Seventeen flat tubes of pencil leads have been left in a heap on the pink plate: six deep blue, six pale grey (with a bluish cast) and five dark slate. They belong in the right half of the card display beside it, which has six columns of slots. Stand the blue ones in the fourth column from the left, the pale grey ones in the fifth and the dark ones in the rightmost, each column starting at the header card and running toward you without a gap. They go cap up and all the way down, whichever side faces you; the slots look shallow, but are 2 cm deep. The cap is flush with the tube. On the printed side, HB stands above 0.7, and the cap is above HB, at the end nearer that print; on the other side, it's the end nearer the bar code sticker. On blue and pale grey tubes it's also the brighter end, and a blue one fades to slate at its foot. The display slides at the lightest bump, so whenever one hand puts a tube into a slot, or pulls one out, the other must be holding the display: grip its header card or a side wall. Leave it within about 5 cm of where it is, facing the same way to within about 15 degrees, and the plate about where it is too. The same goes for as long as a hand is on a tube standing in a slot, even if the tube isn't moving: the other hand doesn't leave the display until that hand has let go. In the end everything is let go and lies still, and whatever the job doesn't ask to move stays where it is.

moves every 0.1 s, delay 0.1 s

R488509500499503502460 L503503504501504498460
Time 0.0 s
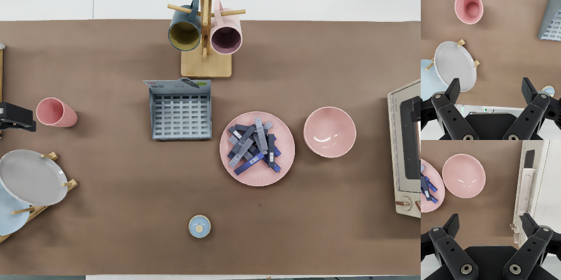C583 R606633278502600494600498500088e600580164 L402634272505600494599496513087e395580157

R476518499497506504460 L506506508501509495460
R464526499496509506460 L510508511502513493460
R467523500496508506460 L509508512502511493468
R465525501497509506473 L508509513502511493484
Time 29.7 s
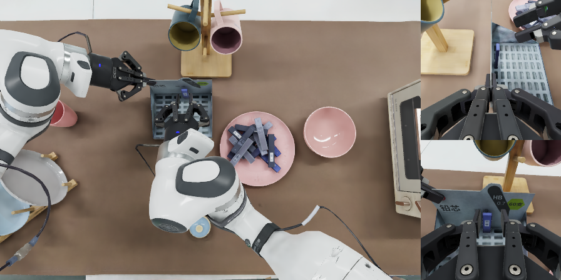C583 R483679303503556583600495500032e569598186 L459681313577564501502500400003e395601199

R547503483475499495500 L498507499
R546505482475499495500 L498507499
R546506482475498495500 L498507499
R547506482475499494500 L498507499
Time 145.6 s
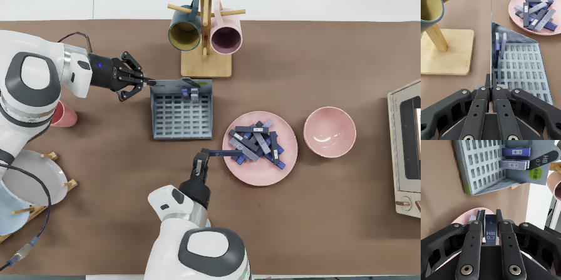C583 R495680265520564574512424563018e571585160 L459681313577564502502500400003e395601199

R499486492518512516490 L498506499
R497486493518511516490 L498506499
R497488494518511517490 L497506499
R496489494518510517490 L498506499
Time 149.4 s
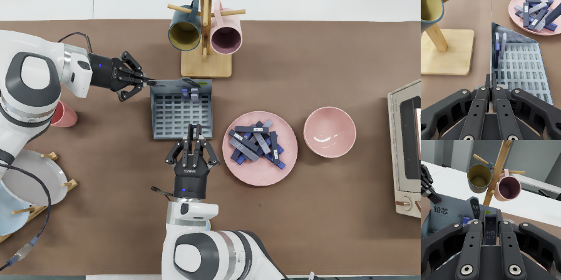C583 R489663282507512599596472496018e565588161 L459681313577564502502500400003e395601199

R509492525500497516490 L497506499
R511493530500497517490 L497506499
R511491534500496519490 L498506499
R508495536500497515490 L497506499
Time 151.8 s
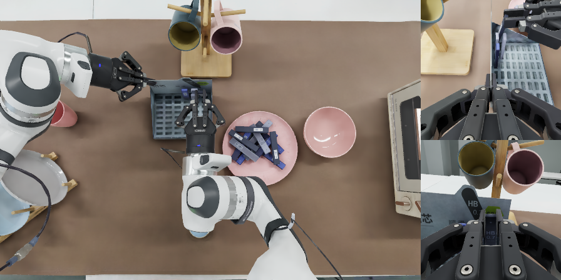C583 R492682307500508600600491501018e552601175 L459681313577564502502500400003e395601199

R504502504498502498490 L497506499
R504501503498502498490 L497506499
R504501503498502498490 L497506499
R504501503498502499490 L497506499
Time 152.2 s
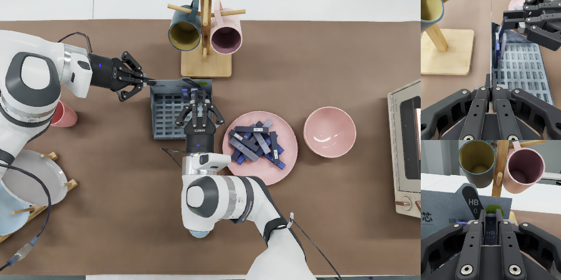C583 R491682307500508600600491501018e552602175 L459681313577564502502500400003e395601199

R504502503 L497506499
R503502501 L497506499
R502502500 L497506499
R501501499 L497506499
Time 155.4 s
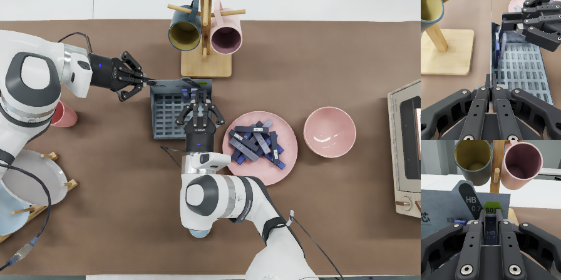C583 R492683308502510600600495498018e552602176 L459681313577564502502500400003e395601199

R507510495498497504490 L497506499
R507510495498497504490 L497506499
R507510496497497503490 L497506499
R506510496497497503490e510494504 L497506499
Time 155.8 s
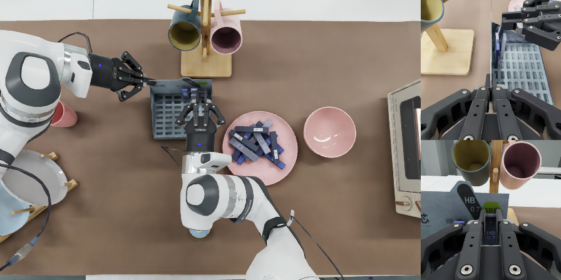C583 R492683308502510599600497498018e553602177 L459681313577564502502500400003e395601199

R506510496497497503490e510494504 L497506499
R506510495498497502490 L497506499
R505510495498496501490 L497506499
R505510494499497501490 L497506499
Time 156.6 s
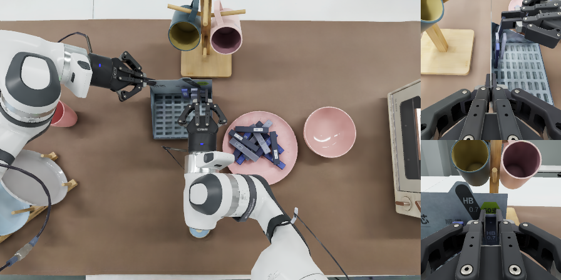C583 R493683308501510599600499500018e554601177 L459681313577564502502500400003e395601199

R504510495 L497506499
R504510495 L497506499
R504510495 L497506499
R504510495 L497506499
R503508492499499500490 L497506499
R503507489500499500490 L497506499
R502506488 L497506499
R502506487 L497506499
R502506488 L497506499
R502506490 L497506499
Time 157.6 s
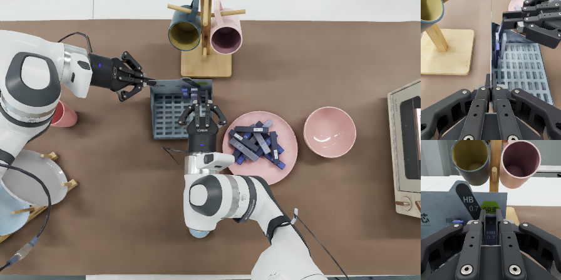C583 R493684307501510599600498499018e554601177 L459681313577564502502500400003e395601199

R498505492 L497506499
R494505494500499499490 L497506499
R494505494 L497506499
R493505495 L497506499
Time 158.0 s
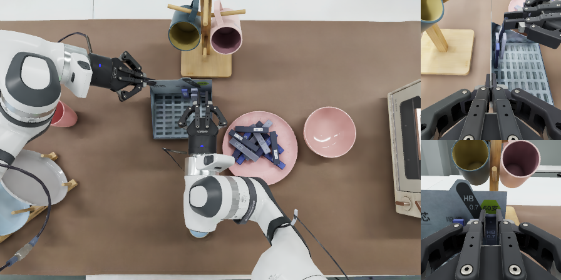C583 R493684307501510599600498500018e555601177 L459681313577564502502500400003e395601199

R493506496 L497506499
R496506497 L497506499
R499507497 L497506499
R501508498 L497506499
R502508498500499500490e503500504 L497506499
R503508499e504500505 L497506499
R503508500499499501490 L497506499
R504508501 L497506499
R504508501497499501490 L497506499
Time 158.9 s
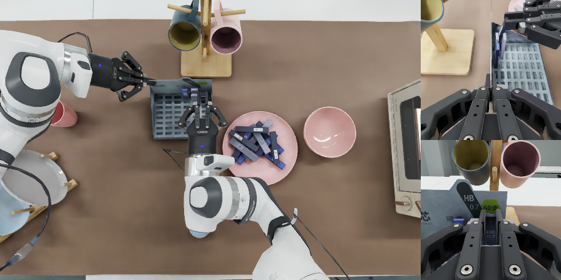C583 R493684306500510600600498500018e555601178 L459682313577564502502500400003e395601199

R504508501497499501490 L497506499
R504508501497499501490 L497506499
R504508501 L497506499
R503508501 L497506499
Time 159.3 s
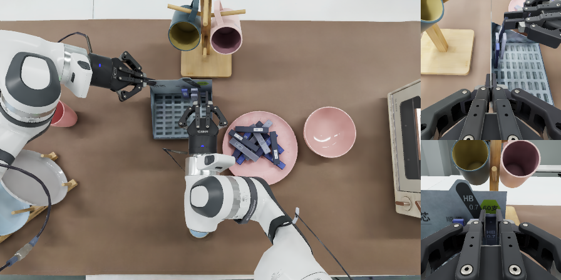C583 R493684307500510599600499500018e556600178 L459682313577564502502500400003e395601199

R503508501 L497506499
R503508500 L497506499
R503508500 L497506499
R503508500 L497506499
R503508500 L497506499
R503508500 L497506499
R503508500 L497506499
R503508500 L497506499
R503508500 L497506499
R502504501 L497506499
R502499502498499499490 L497506499
R500495501499500497490 L497506499
R498491501501500495490 L497506499
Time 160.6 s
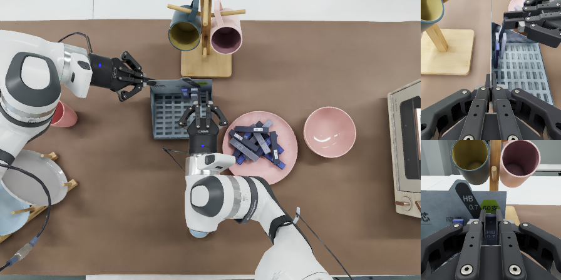C583 R493684307500511599600499500018e556600178 L459682313577564502502500400003e395601199

R497490502501500493490 L497506499
R496489503501501492490 L497506499
R497490504501501493490 L497506499
R497490505501502493490 L497506499
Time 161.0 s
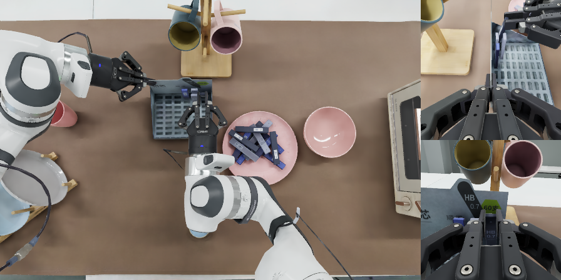C583 R493684306500511599600495501018e556600178 L459682313577564502502500400003e395601199

R499491506501502495490 L497506499
R500492507501502496490 L497506499
R501493508501503497490 L497506499
R501494508501503497490 L497506499
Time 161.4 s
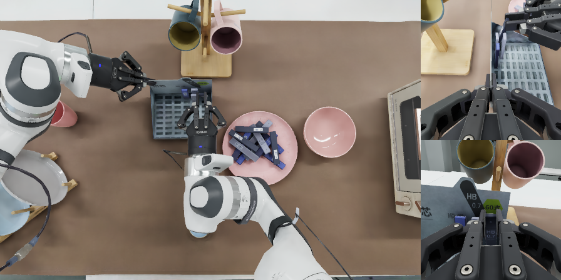C583 R492684306499511599600492502018e556600178 L459682313577564502502500400003e395601199

R501494508501503497490 L497506499
R501494508501503497490 L497506499
R501494508501503497490 L497506499
R501494508501503498490 L497506499
R501494508501503498490 L497506499
R500494507 L497506499
R497497504 L497506499
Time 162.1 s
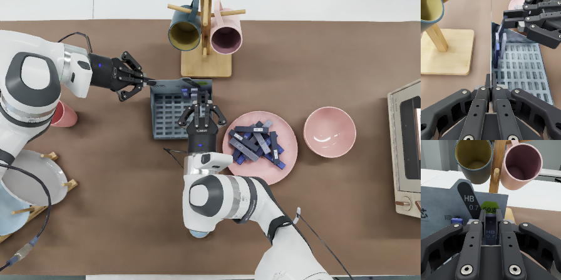C583 R493683307502511599599490500018e556600178 L459682313577564502502500400003e395601199

R496499502 L497506499
R497500500 L497506499
R497500500 L497506499
R498500499 L497506499
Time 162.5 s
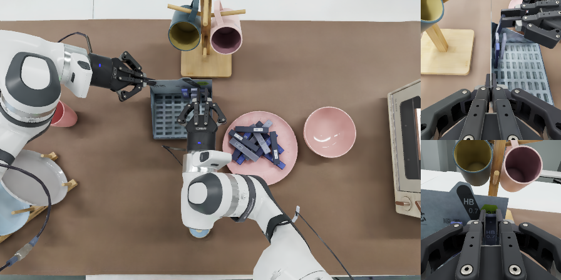C583 R493682308502511599599489499018e556601179 L459682313577564502502500400003e395601199

R498499499 L497506499
R499499498 L497506499
R499499498 L497506499
L497506499
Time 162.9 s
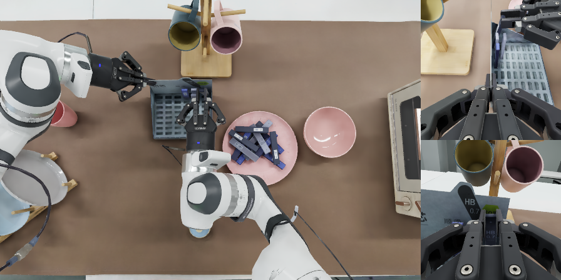C583 R492682308502511599599489499018e555601179 L459682313577564502502500400003e395601199

L497506499
L497506499
L497506499
L497506499
L497506499
L497506499
L497506499
R501504499 L497506499
R502508499 L497506499
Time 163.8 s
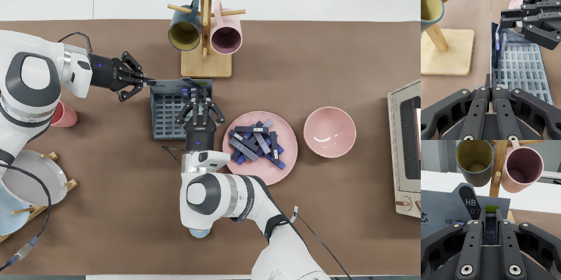C583 R492682308502510599599489499018e555601179 L459682313577564502502500400003e395601199

R502511499 L497506499
R502512499 L497506499
R501509499 L497506499
R501509499 L497506499
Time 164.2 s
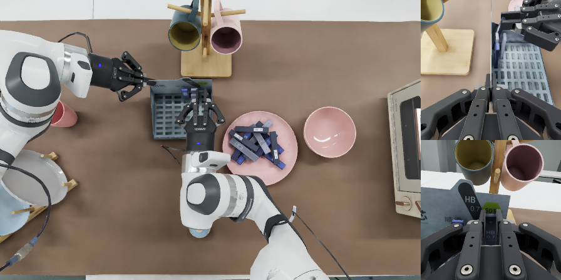C583 R492683308503510599599490498018e555602179 L459682313577564502502500400003e395601199

R501508499 L497506499
R501508499 L497506499
R501507496 L497506499
R501507494 L497506499
R501507492 L497506499
R501507490 L497506499
R500507491499498502490 L497506499
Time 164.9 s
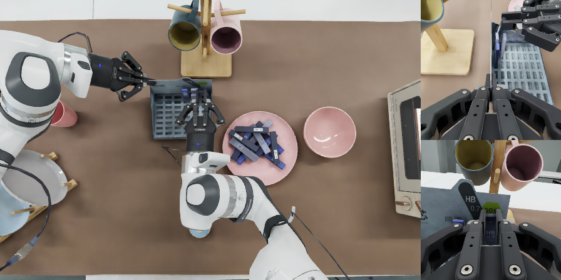C583 R492683308503510600599490498018e554602179 L459682313577564502502500400003e395601199

R499507493499498504490 L497506499
R497506494499498505490 L497506499
R495507494499497506490 L497506499
R495507495499497505490 L497506499
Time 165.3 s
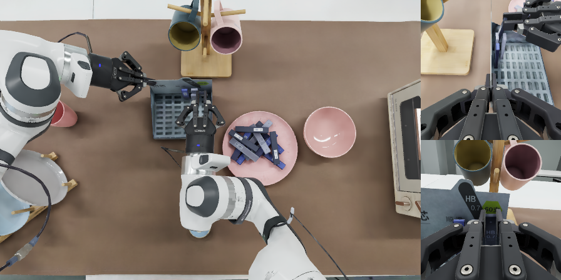C583 R492684307503509600600494498018e554602178 L459682313577564502502500400003e395601199

R496507495498496504490 L497506499
R498508495498496502490 L497506499
R501509495498496502490 L497506499
R503509496498496502490 L497506499
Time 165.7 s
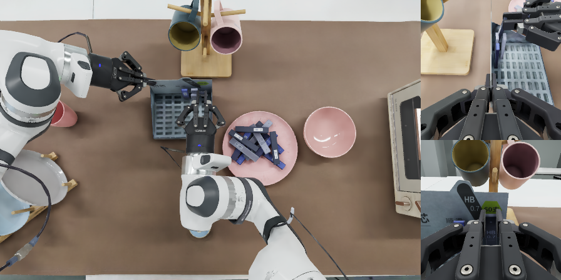C583 R493684307503509600600497497018e554602178 L459682313577564502502500400003e395601199

R504509496498496501490 L497506499
R504510496498495500490 L497506499
R504510496497495500490 L497506499
R504510497496496500490 L497506499
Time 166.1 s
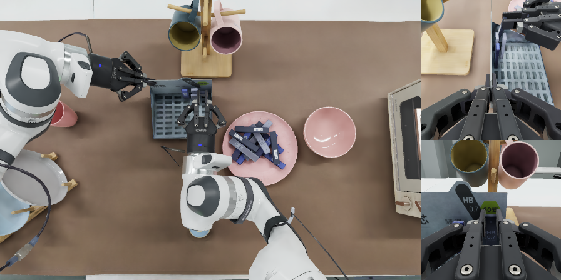C583 R493684307503508600600499497018e554602178 L459682313577564502502500400003e395601199

R504510497496496500490 L497506499
R504510497496496500490 L497506499
R504510497496496500490e511495505 L497506499
R504510497496496500490e511495505 L497506499
R504510497496496500490 L497506499
R504510497496496499490 L497506499
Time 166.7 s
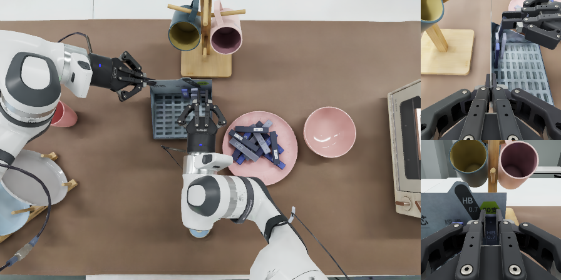C583 R493684308503509600600500497018e555602179 L459682313577564502502500400003e395601199

R503510496496496499490 L497506499
R503510496496496499490 L497506499
R503510496496496499490 L497506499
R503510496496496499490 L497506499
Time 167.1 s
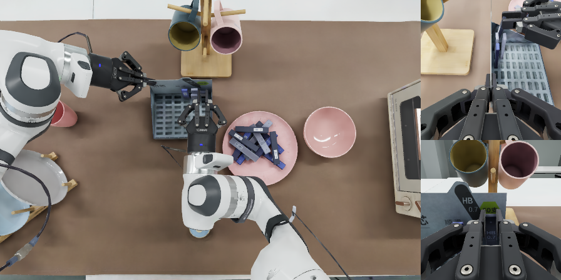C583 R493684308502509600600500498018e555601179 L459682313577564502502500400003e395601199

R503510496496497499490 L497506499
R503510496496497499490 L497506499
R503510496496497499490 L497506499
R503510496496497499490 L497506499
R503508493498497499490 L497506499
R502507490499497498490 L497506499
R502507489499497499490 L497506499
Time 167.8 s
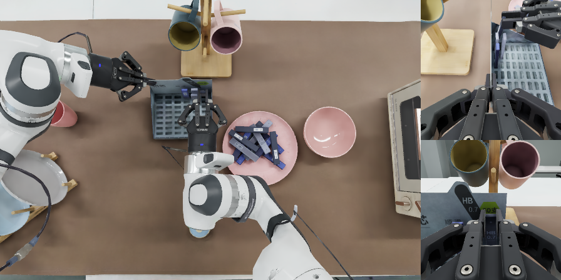C583 R493684308501509600600499499018e556601179 L459682313577564502502500400003e395601199

R501506488498498499490 L497506499
R502506489498498499490 L497506499
R502506490 L497506499
R498506492 L497506499
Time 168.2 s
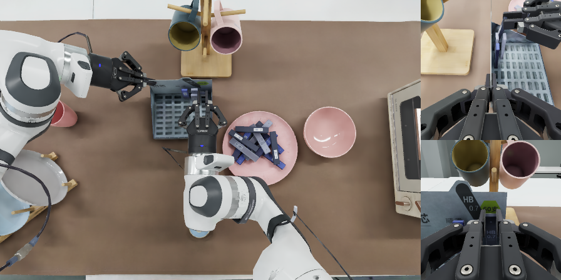C583 R493684307501509600600499499018e556601179 L459682313577564502502500400003e395601199

R494506494498498498490 L497506499
R494506494498498498490 L497506499
R493506495498498498490 L497506499
R493506495498498498490 L497506499
R496507496 L497506499
R499508496 L497506499
R501509497498498499490 L497506499
R502509497 L497506499
R503509498498498499490 L497506499
R503509498497498500490 L497506499
R503509499497498500490e509498507 L497506499
R504509500496498500490e510497507 L497506499
R504509500496498500490 L497506499
R503509499497498499490 L497506499
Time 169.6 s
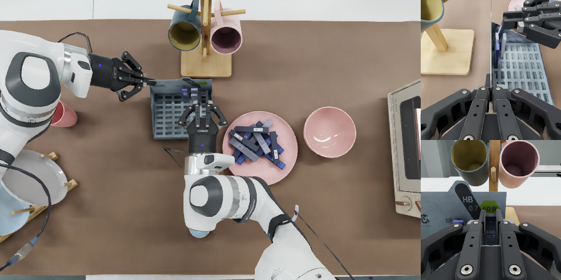C583 R493684307501510600600500499018e557601180 L459682313577564502502500400003e395601199

R503509499497497499490 L497506499
R502509499497497498490 L497506499
R502509499497497498490 L497506499
R503509498497498498490 L497506499
R503509498497498498490 L497506499
R503509498497498498490 L497506499
R503509498497498498490 L497506499
R503509498497498498490 L497506499
R503509498497498498490 L497506499
R503509498497498498490 L497506499
R503509498497498498490 L497506499
R501502499497498498490 L497506499
R500495500497498498490 L497506499
R500490500497498498490 L497506499
R500485499498498498490 L497506499
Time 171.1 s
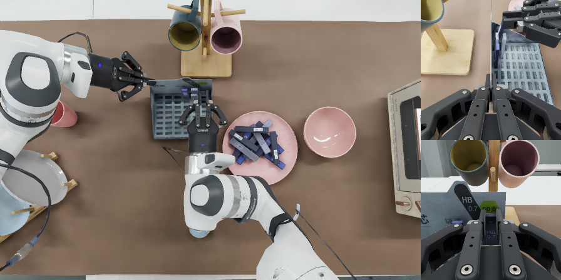C583 R493684307501510599600501499018e557600180 L459682313577564502502500400003e395601199

R499474498498498498490 L497506499
R499462496499498498490 L497506499
R500444490 L497506499
R502431484 L497506499
